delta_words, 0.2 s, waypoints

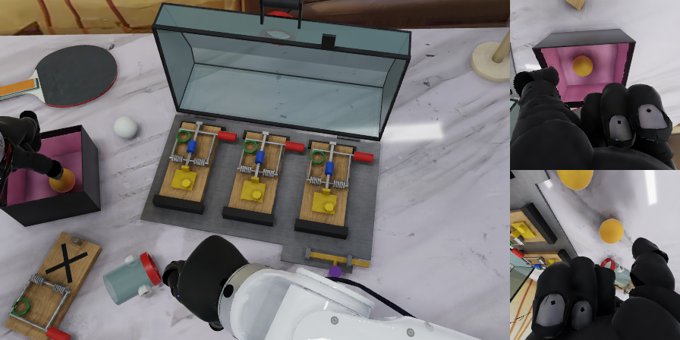R -79 622 158, -2 100 0, 49 1 -87, 58, tips -71 -96 192, -60 -170 207, -50 -116 104, -25 -109 113, -14 -107 107. L -349 595 339, 30 95 6, -68 17 71, 56, tips -35 102 214, -19 165 217, -23 116 122, -2 109 119, 11 106 111. Camera 698, -3 88 48, 100 4 0

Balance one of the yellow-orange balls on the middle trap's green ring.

R right 6 down 2 away 4 cw 1 tipright 1 open 4t500500500i500500500m500500500r500500500 L right 0 close 1t500500500l500500500
